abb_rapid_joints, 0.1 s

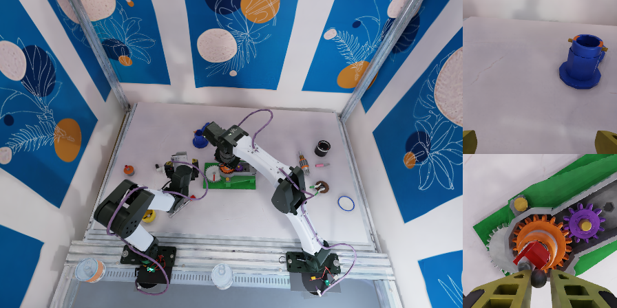R joints 48 132 134 -81 12 77, 348 29 143, 26 0 -97, -48 -87 -13, 11. L joints -27 90 23 44 -34 -14, 367 226 92, 93 15 -34, 16 -99 -1, 81. Camera -165 18 991, 55 0 -84, 4 -100 3
T_ROB_R: MoveAbsJ [48.1,132.3,133.7,-81.2,12.1,77.4], vmax, fine, tool0;
T_ROB_R: g_MoveTo 10.7;
T_ROB_L: MoveAbsJ [-26.5,89.7,22.5,43.7,-33.7,-14.0], vmax, fine, tool0;
T_ROB_L: g_MoveTo 81.1;

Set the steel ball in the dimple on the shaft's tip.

T_ROB_R: MoveAbsJ [48.0,132.2,134.1,-80.8,12.3,77.4], vmax, fine, tool0;
T_ROB_R: g_MoveTo 4.9;
T_ROB_L: g_MoveTo 81.5;
